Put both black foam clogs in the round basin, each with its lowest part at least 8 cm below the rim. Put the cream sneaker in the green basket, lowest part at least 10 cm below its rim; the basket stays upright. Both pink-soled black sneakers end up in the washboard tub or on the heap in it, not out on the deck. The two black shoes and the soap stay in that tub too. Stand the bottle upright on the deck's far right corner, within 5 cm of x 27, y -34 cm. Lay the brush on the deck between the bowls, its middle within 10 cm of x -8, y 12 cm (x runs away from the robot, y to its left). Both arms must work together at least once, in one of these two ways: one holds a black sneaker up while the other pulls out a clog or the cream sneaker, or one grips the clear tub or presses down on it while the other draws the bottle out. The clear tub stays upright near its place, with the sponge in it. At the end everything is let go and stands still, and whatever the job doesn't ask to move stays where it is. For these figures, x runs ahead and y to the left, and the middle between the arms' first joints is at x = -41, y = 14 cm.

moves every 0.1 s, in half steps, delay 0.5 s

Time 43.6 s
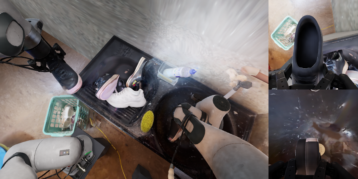C569 R583710278501600499584498446045e539563205 L401640330500600500572500569077e416554212

R509532504498500504531
R508530502498500504531
R507524505499500503523
R510514513501500502513
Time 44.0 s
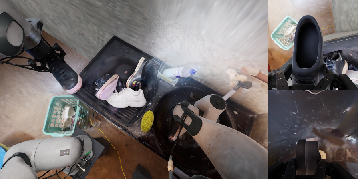C569 R585717282502600501584499446045e542568211 L401640330500600500572500569077e416554212

R510504517
R507498517
R503496510
R500496504
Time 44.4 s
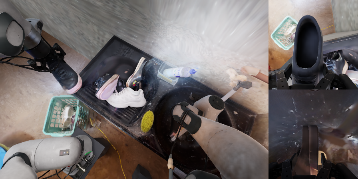C569 R585720281501600499584499446067e543570213 L401640330500600500572500569077e416554212

hold
hold
R498500497
R498500497
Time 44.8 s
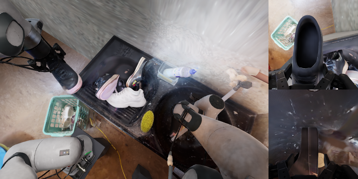C569 R587721283500600500584500446076e543571214 L401640330500600500572500569077e416554212

R492466491503500498500
R488432484509500495500
R477388476514498492500
R465350467517498490500
R444332465518494487500
R448372465513494490500
R436378465513494490500
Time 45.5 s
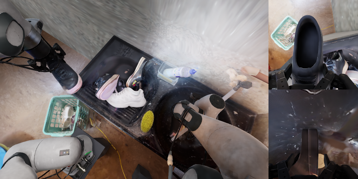C569 R587720284501600500584500446076e543570213 L401640330500600500572500569077e416554212

R420386472511490491500
R405380483511488491500
R390380496511486491500
R385384503509486492500
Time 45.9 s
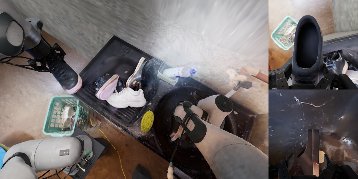C569 R584703284504600509585501448076e537562202 L401640330500600500572500569077e416554212

R397404508509488495500
R412422511507492496500
R425440517508498498500
R431452525506500499500
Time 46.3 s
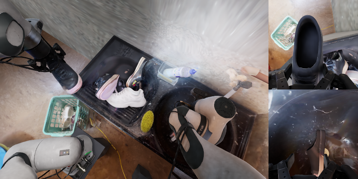C569 R574686285507598517589501454076e529554187 L401640330500600500572500569077e416554212

R433460536507504501500
R435464548508506502500
R438468561509510504500
R441472570510512506500
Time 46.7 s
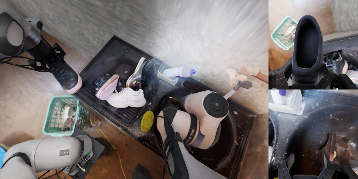C569 R558671290508597524592502461076e523552176 L401640330500600500572500569077e416554212

R444480580511514507500
R446488588511514507500
R447494592511514507500
R446498595511514507500
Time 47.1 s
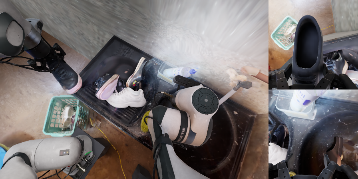C569 R548665296507595529592505461076e521551174 L401640330500600500572500569077e416554212

R446500595511514507500
R446502595510514506500
R446504595509512504500
R446504595509512504500
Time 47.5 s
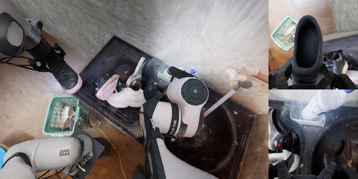C569 R540661306506594534590509457076e520552178 L401640330500600500572500569077e416554212

R444506596509512504500
R444506596508510502500
R442510597508510502500
R443510594508508502500
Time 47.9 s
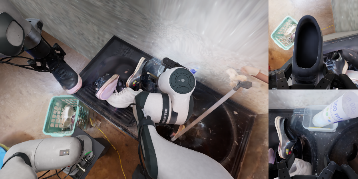C569 R531660318504592538587515453076e521553186 L401640330500600500572500569077e416554212

R458510572505506501500
R464510566504506500500
R469508559504506500500
R470506556504506500500
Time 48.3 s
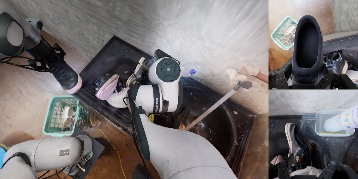C569 R523660330504591542585519450076e521556195 L401640330500600500572500569077e416554212

R476506546503506498500
R480506541
R484506537
R487506530
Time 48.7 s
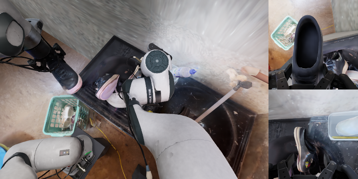C569 R515661340503590544583522449076e521560203 L401640330500600500572500569077e416554212

R490506527
R492504523501504497500
R492504523
R494504522
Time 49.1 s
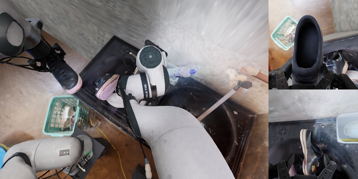C569 R511662345503589545583523449076e521562207 L401640330500600500572500569077e416554212

R494504517
R498504513498504497500
R500504509498504497500
R503502505498504497500
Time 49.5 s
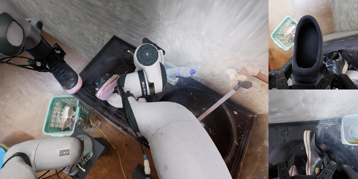C569 R509663349502589546582524449076e520564210 L401640330500600500572500569077e416554212

R504502502498504497500
R504502502498504497500
R504502502498504497500
hold
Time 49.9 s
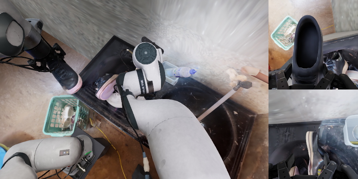C569 R507663351502589546582525449076e520565211 L401640330500600500572500569077e416554212

hold
hold
hold
hold
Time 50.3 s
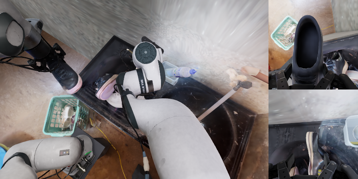C569 R508663351502589546582525448076e520565212 L401640330500600500572500569077e416554212

hold
hold
hold
R500520509500502496500
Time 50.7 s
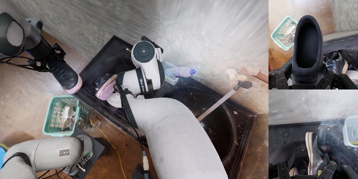C569 R508663352504589546582523447076e519565212 L401640330500600500572500569077e416554212

R499542519501504493500
R497564531502506492500
R496578541502506492500
R497576548504504495500
R499570551
R503562549
R504554548
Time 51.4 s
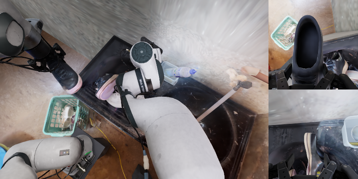C569 R508666352507589545582521446076e519567214 L401640330500600500572500569077e416554212

R502548545
R501546543
R498530533
R496516525
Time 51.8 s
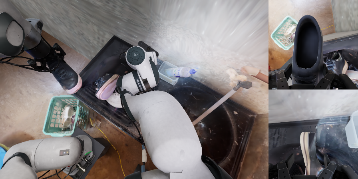C569 R509678356512589544581517444076e517573221 L401640330500600500572500569077e416554212

R495504519
R496496514
R496496509504498502460
R497498506504500502460
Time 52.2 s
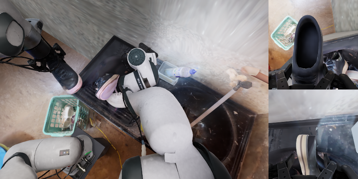C569 R510685361512589544581517444076e516578227 L401640330500600500572500569077e416554212

R498500504503500501460
R499502503501500502460
R500502500500500500460
R499502498500500500460
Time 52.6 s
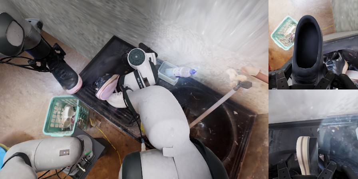C569 R510687363512589545581518444075e516580229 L401640330500600500572500569077e416554212

R499502498500500500460
R499502498500500500460
hold
hold
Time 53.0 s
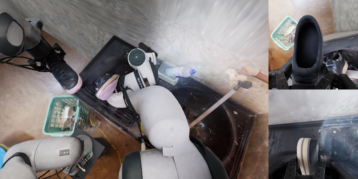C569 R509687364511588546581519444043e516581229 L401640330500600500572500569077e416554212

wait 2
R500472496
R498444492498500501490
R500400484497502499490
R502360476495502499490
R508336461489502497490
R511328450486502496490
R512348447486500496490
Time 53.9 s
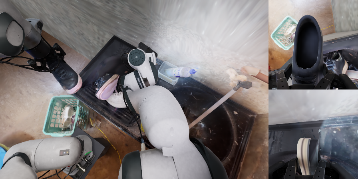C569 R509686364511588546581519444043e516580228 L401640330500600500572500569077e416554212

R511374450487500498490
R505420460488498500490
R502456471489496501490
R499480478492496502490
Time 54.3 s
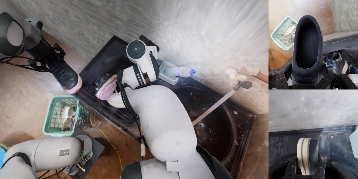C569 R510671364513588546580518443043e516575224 L401640330500600500572500569077e416554212

R499490482492496502490
R498490485494496501490
R497488483494496501490
R499486487495496503490
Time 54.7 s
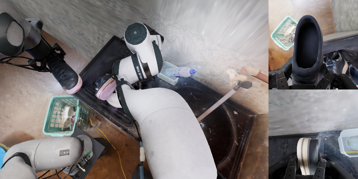C569 R512654359516589543579515441043e516568216 L401640330500600500572500569077e416554212

R499486489
R501488493
R501492497
hold
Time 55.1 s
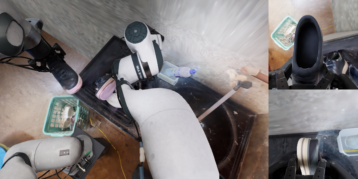C569 R512654358516589542579514441043e517568216 L401640330500600500572500569077e416554212

hold
R500504500
R500504500
R500504500
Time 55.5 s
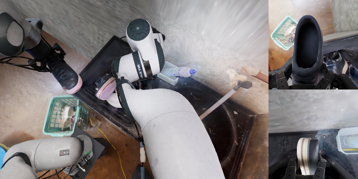C569 R512652357514590541580514442043e517567215 L401640330500600500572500569077e416554212

R500504500
hold
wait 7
R510502473497500499490 L520498507501498502490
R519504445491498500490 L542494513
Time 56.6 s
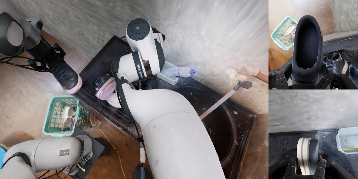C569 R512652357514590540580514442043e517567214 L401640330500600500572500569077e416554212

R526502425489498501490 L555492519502496503490
R532496406487496501490 L568488526504494502490
R534492393487496501490 L572486530504494502490
R532492387484494500490 L574484534505494501490
R532494383484494500490 L574482536505494501490
R533496384484494500490 L575484538504492502490
R536496385487494501490 L573486539503492501490
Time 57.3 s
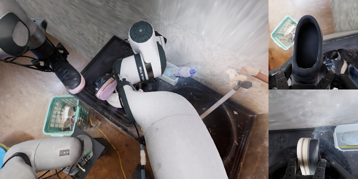C569 R514654352513592537580512442043e518565212 L406640331499600500572501569077e417554212

R538496389487494501490 L577490542503492501490
R543496390487496501490 L578494543503494501490
R546496391487496501490 L578496543503494501490
R551494395489496501490 L579498545502494499490
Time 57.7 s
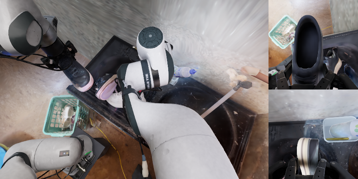C569 R519654339512594531581509442043e519560204 L416638333497600502571501571077e418554213

R553494399491496500490 L580500544502494499490
R558494400491496500490 L580502544502494499490
R560494404491496500490 L579506542502494499490
R564494406493496499490 L579510542502494499490
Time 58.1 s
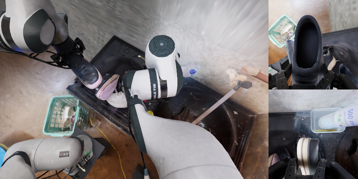C569 R525655326510596525582506443043e520556195 L426637336495600504568501573077e419553214

R566494410493496499490 L579512542502494499490
R568496413496498500490 L578516541
R567496416496498500490 L578518541501494502490
R568498418496498500490 L578522541
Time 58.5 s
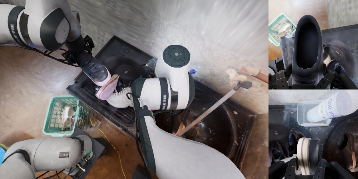C569 R533656313509598520583503444043e521554187 L436637339493600505567501574077e420553218

R567500420 L577524542
R567508423494498501490 L572526542502496503490
R567514427494498501490 L568528542503496505490
R565526433495498503490 L568530542505496504490
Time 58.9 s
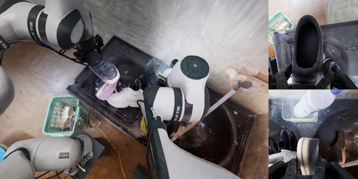C569 R543656302509598517583502445043e521552179 L446639342493600506565500576077e421552223

R567534439 L569532541505496504490
R563544448497498502490 L568534539
R561552458 L568536539
R557560467498498501490 L567538540
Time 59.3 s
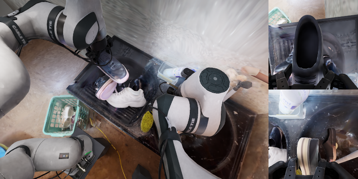C569 R554658292509599514583500445043e522551173 L457642344493600506564500577077e422552229

R556570477 L566540539502498503490
R556576482498498501490 L564546540
R558580485498498501490 L563550538502498503490
R559582487497498502490 L559556535
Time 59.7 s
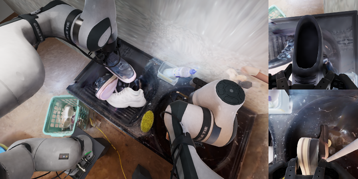C569 R564664283507599511584500445043e523551172 L466647347492599507562500578077e423552236

R560582489 L555560533504498502490
R560580489498498501490 L549564530
R560580489498498501490 L543568526
R562580488498498501490 L535572526
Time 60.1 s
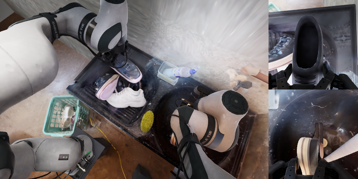C569 R571674278506599509584500445043e525552175 L475653349491599507562500579077e424552244

R562580488498498501490 L532574523
R565580488498498501490 L528576521
R567578492496498500490 L523578517
R568578494 L521580516
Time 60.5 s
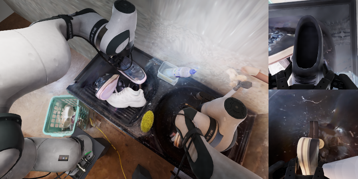C569 R579686274504600507584500445043e529554184 L481661351490599507561500579077e425554252

R568580498496498500490 L519580512
R567582505 L513582511
R567586513496498500490 L510584510
R561588527 L508584509
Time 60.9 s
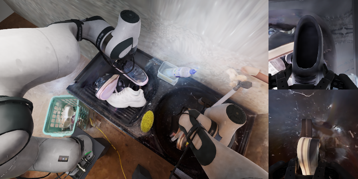C569 R586697270502600505584501445042e534557192 L485671352490599507561501579077e426556259

R557590539497498502490 L507584508
R546586541 L507582508
R538582538 L506582506
R528576530 L506578506
